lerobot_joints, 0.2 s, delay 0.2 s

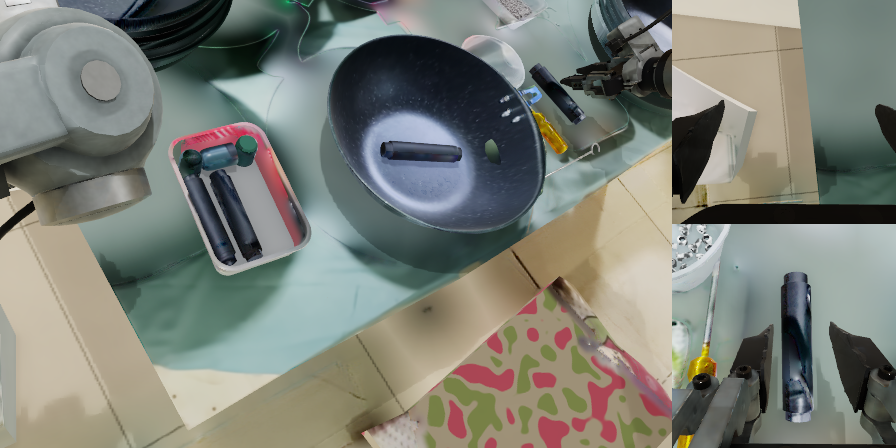R joints 28 45 -97 37 80 -13 -31, 736 -511 69, 60 11 -79, 45 -86 23, 35. L joints -39 -29 78 -118 -148 7 -72, 486 261 151, 41 14 -90, 31 -95 0, 92. Camera 152 197 701, 42 -33 -84, -15 -94 30
{"right_j1.pos": 27.8, "right_j2.pos": 44.5, "right_j3.pos": -96.7, "right_j4.pos": 37.1, "right_j5.pos": 80.1, "right_j6.pos": -12.5, "right_j7.pos": -30.8, "right_grip.pos": 38, "left_j1.pos": -38.5, "left_j2.pos": -29.1, "left_j3.pos": 77.7, "left_j4.pos": -117.5, "left_j5.pos": -148.2, "left_j6.pos": 7.0, "left_j7.pos": -72.1, "left_grip.pos": 100}

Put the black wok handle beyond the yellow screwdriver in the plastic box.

{"right_j1.pos": 19.3, "right_j2.pos": 50.3, "right_j3.pos": -95.6, "right_j4.pos": 24.1, "right_j5.pos": 82.3, "right_j6.pos": -8.5, "right_j7.pos": -34.8, "right_grip.pos": 37, "left_j1.pos": -38.5, "left_j2.pos": -29.1, "left_j3.pos": 77.7, "left_j4.pos": -117.5, "left_j5.pos": -148.2, "left_j6.pos": 7.1, "left_j7.pos": -72.1, "left_grip.pos": 100}
